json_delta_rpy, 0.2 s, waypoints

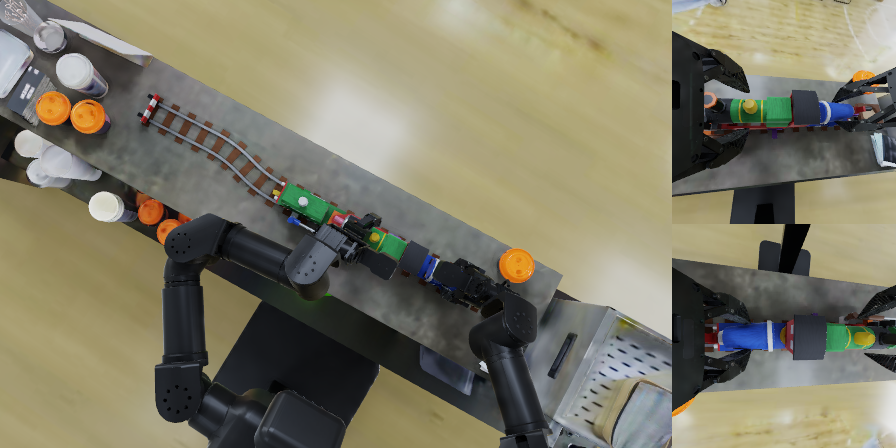R 511 -164 88, 2 26 -97, 100 8 4, 48. L 489 63 122, 26 -25 -93, -96 -6 -26, 70. Camera 389 102 1438, 6 4 -100, 52 -85 0

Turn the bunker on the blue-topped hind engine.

{"right": {"position": {"x": -4.1, "y": 1.5, "z": 1.8}, "rotation": {"roll": 0.9, "pitch": -6.9, "yaw": 0.4}, "grip": 0.44}, "left": {"position": {"x": 0.0, "y": 0.1, "z": 0.0}, "rotation": {"roll": 0.0, "pitch": -0.1, "yaw": -0.1}}}
